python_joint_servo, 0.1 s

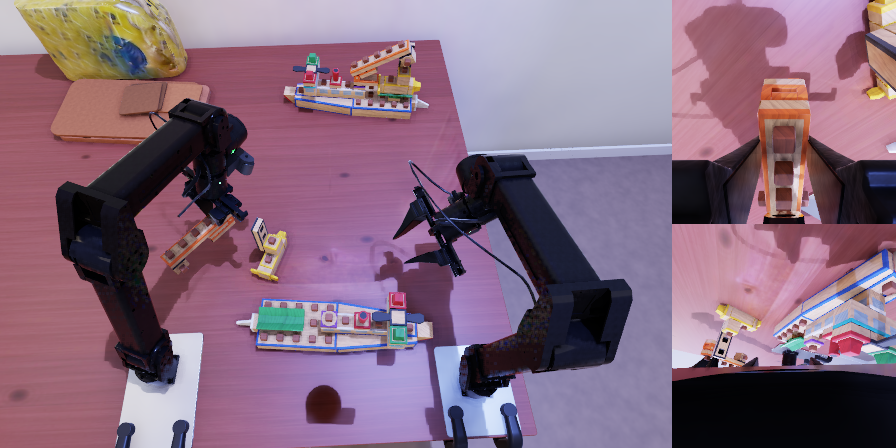R joints 6 86 68 -81 -47 64, 208 -153 165, -19 71 -68, -90 -40 -17, 49. L joints -19 110 92 -87 -4 21, 286 227 118, -20 16 -97, -62 -78 0, 31. Camera -110 -43 851, 47 2 -88, 4 -100 0
right.servo_j([0.109, 1.502, 1.194, -1.419, -0.818, 1.124])
right.gripper.move(0.049)
left.servo_j([-0.326, 1.912, 1.598, -1.513, -0.071, 0.361])
left.gripper.move(0.031)

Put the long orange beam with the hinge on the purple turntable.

right.gripper.move(0.050)
left.servo_j([-0.381, 1.822, 1.553, -1.550, -0.111, 0.494])
left.gripper.move(0.000)
